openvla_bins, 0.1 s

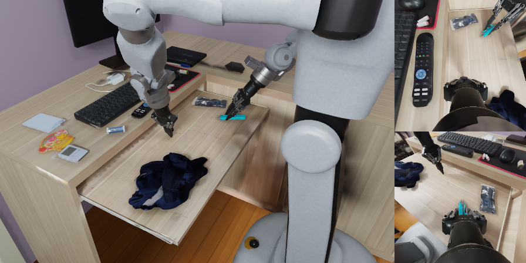R 118 -62 1207, -58 68 45, -6 -59 81, 29. L -94 13 1108, 15 61 77, 86 30 -41, 1. Camera 668, 0 -81 -58

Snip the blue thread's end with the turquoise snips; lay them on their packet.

128 126 126 128 128 128 70 128 118 121 128 128 128 0
